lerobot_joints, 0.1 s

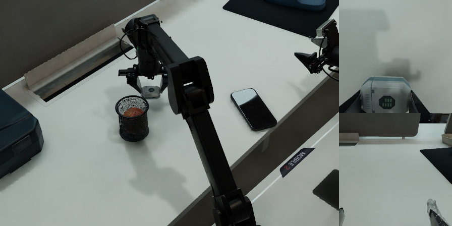R joints 0 2 0 -7 -3 -1, 244 -298 115, 98 4 -19, 4 -100 0, 88. L joints -20 141 138 -77 3 24, 479 120 57, 9 -10 -99, -69 -73 1, 55. Camera -317 815 1008, 51 -49 -70, -70 -71 -1
{"right_j1.pos": 0.1, "right_j2.pos": 2.3, "right_j3.pos": 0.0, "right_j4.pos": -7.0, "right_j5.pos": -2.7, "right_j6.pos": -0.6, "right_grip.pos": 100, "left_j1.pos": -19.8, "left_j2.pos": 141.5, "left_j3.pos": 138.0, "left_j4.pos": -77.2, "left_j5.pos": 3.2, "left_j6.pos": 23.8, "left_grip.pos": 63}

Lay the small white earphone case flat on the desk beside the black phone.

{"right_j1.pos": 0.1, "right_j2.pos": 2.3, "right_j3.pos": 0.0, "right_j4.pos": -7.0, "right_j5.pos": -2.7, "right_j6.pos": -0.6, "right_grip.pos": 100, "left_j1.pos": -22.6, "left_j2.pos": 135.3, "left_j3.pos": 130.2, "left_j4.pos": -74.8, "left_j5.pos": 2.8, "left_j6.pos": 19.9, "left_grip.pos": 17}
